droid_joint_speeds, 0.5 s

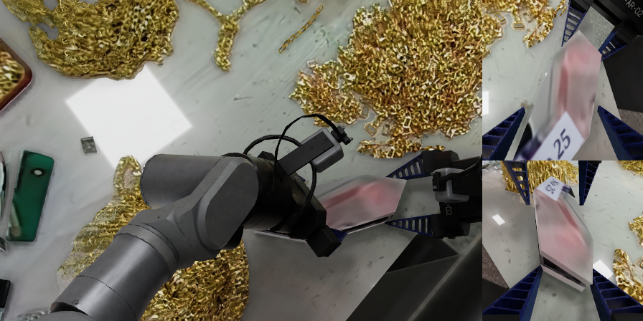R joints 34 -47 42 -116 -36 -5 -124, 126 -96 10, 60 61 -52, 71 -70 0, 61. L joints -74 41 -94 -97 -73 -45 -46, 197 -16 47, -40 -45 -80, -91 26 32, 103. Camera 187 169 973, 15 -17 -97, -75 -66 0

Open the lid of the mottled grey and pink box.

[0.00, 0.00, 0.00, 0.00, 0.00, 0.00, 0.00, 0.80, 0.03, 0.27, -0.13, -0.47, -0.57, 0.49, -0.25, 0.00]
